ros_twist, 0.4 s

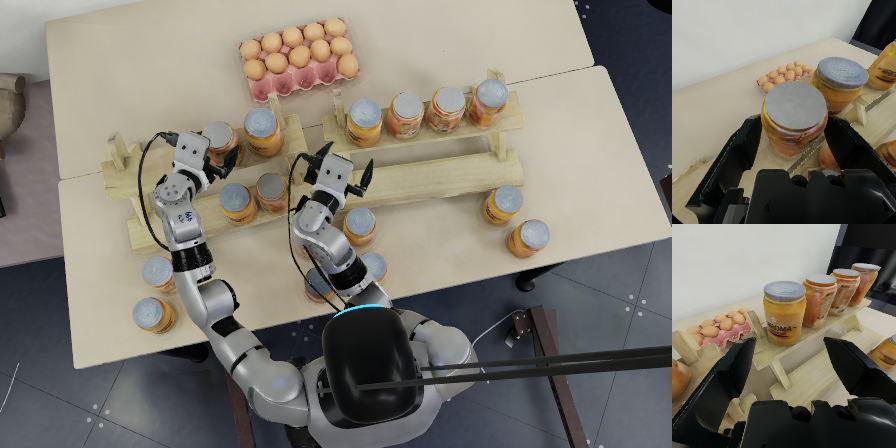R 395 -45 196, 79 -55 -27, -57 -82 0, 74. L 459 184 198, 75 -51 -43, -56 -83 2, 64. Camera 12 48 1270, 24 -4 -97, -17 -99 0

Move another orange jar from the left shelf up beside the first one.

right_twist: {linear: {x: 0.000, y: 0.000, z: 0.000}, angular: {x: 0.00, y: 0.00, z: 0.00}}
right_gripper: {position: 0.074}
left_twist: {linear: {x: -0.002, y: 0.008, z: -0.001}, angular: {x: -0.01, y: -0.02, z: 0.02}}
left_gripper: {position: 0.082}
